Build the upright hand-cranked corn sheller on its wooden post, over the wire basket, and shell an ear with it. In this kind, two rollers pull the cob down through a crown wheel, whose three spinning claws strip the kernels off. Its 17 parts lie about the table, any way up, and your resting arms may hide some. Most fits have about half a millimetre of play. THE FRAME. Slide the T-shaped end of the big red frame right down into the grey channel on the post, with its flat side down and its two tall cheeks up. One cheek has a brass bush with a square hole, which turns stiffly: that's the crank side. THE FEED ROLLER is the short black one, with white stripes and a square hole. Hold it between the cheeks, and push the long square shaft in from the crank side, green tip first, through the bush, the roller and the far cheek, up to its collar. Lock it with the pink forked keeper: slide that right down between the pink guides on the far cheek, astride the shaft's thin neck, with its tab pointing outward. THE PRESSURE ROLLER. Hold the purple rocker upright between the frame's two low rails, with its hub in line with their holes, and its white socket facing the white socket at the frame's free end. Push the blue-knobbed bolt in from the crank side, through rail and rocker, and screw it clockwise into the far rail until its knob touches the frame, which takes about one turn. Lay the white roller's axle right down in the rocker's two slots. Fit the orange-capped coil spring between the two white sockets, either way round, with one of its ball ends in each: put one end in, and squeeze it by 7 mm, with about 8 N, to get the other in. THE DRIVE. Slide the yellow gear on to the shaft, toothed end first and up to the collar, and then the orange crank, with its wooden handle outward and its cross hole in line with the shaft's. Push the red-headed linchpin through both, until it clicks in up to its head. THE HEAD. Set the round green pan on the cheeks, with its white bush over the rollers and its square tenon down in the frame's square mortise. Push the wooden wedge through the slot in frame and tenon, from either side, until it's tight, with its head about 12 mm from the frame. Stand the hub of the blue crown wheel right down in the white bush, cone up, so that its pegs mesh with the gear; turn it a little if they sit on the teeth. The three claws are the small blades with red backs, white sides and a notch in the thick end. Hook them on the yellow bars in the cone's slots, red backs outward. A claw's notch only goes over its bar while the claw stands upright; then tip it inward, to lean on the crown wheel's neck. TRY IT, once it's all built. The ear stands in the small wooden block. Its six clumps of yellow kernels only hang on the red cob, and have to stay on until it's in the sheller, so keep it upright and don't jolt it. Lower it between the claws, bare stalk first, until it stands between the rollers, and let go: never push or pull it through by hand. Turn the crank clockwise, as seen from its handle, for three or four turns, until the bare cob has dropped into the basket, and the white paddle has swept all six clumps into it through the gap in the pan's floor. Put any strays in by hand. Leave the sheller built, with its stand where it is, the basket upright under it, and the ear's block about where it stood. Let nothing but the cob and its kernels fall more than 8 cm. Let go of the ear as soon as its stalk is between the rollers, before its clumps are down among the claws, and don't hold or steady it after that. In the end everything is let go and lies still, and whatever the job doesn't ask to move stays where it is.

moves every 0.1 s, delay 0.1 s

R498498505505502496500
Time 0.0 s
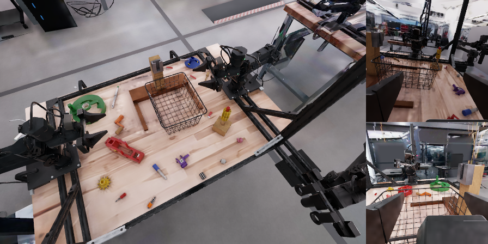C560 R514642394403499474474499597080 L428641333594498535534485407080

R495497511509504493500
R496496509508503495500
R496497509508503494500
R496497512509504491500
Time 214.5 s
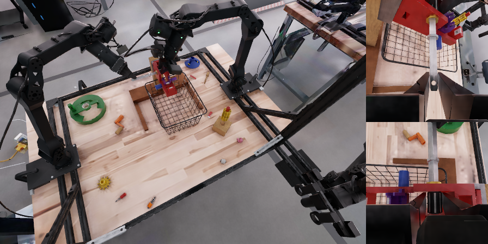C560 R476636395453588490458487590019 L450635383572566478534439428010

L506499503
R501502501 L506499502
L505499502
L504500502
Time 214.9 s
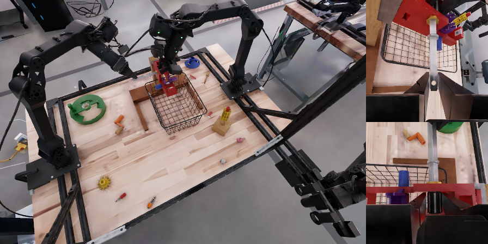C560 R476636395454588490458487590019 L451635384571566477535439429010

R500502500 L504499502
R500502500 L503500501
L503500502
R500502500 L503500502
R500502500 L503500502
L503500502
L503500502
R500502500 L503500502
L503500502
R500503501 L503499501
R500503501 L503499502
R500502500 L503500502
L504500502
R500502501 L504500501
R500502500 L503500503
R500502500 L503500502
R500502501 L503499502
L503500502
R500502501 L503500502
R500502500 L503500502
L503500502
R500502500 L503500502
R500502500 L503500502
R500502500 L503500503
L503500502
R500502500 L503500502
R500502500 L501500501
L499500500
R500502501 L499500500
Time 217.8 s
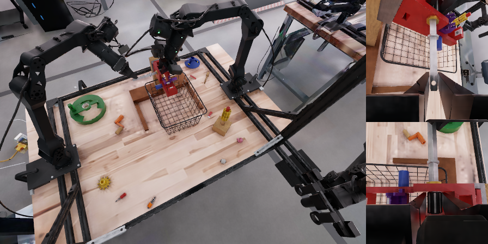C560 R476636396454588490458487590019 L451635384571566477535438429010

R500502501 L498500500
R500503500 L497500499
R500502500 L496500499
L497500500
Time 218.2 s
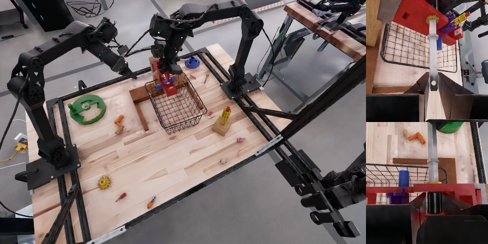C560 R476636395454588490457487590019 L450635383572565478534439428010

R500502500
hold
R500502500
hold
R500502500
R500502500
R500502500
R500502500
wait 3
R500502500
R500502501
hold
L500500500507500503491
L500498500514500506491
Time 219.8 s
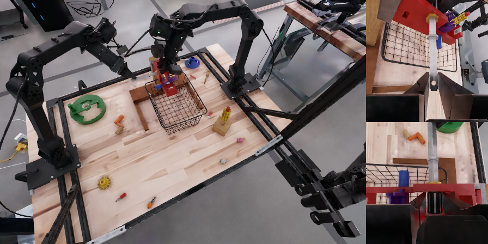C560 R476636395454588490457487590019 L450635383572565478533439428010

L500499500517500508491
L500500500517499508491
R500502499 L500500501517499508491
R500503500 L500500501517499508491
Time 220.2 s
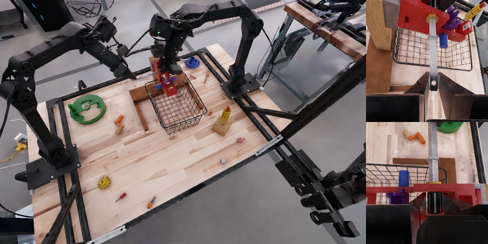C560 R476636395454588490457487590019 L450635383564576494539461416010

R501502500 L500500500517499508491
L500500500517499508491
R500502500 L501500500517499508491
R500502501 L500500500517499508491
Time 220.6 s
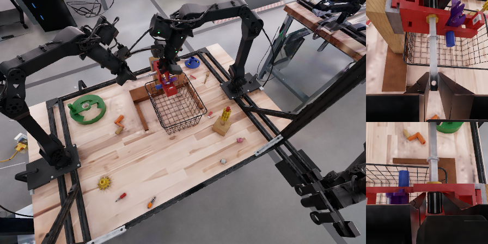C560 R476636395454588490457487590019 L450634383555582513542486410010

R500502501 L500500500517500508491
R500502500 L500500501517500508491
R501502500 L500500501510499505491
R500502501 L500500500504499502491
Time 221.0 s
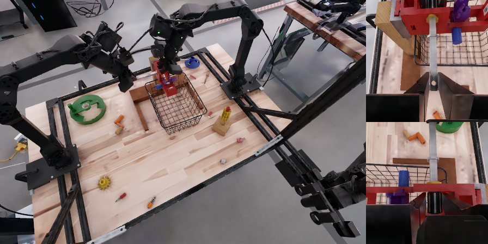C560 R476636395454588490457487590019 L450634383546583531541511410010

R500502500
hold
hold
hold
hold
R500502501
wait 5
R500502501
L502500501
L504500502
R501502501 L504499503
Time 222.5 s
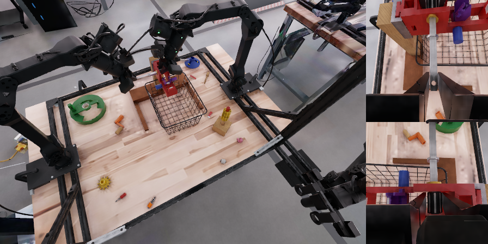C560 R476636395454588490457487590019 L450634383545583533541513410010

L505500503
R500502500 L505500502
R500502500 L505500502
L504499502
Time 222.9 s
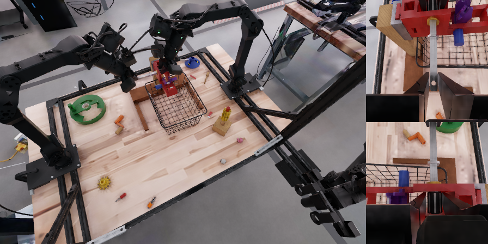C560 R476636395454588490457487590019 L451634384545583533542514410010

R500502501
R500502500
hold
R500502501
R500502500
hold
R500502500
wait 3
R500502500
hold
L504500502500500499491
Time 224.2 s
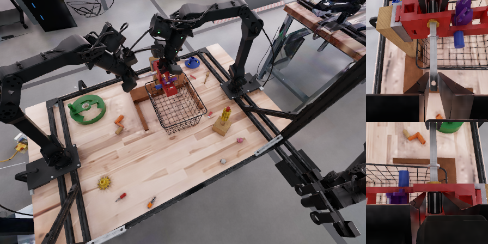C560 R476636395454588490457487590019 L452634384545583533542514410010

R500502501 L507500503
L505500502
L505500503500501499491
R500502501 L505501502
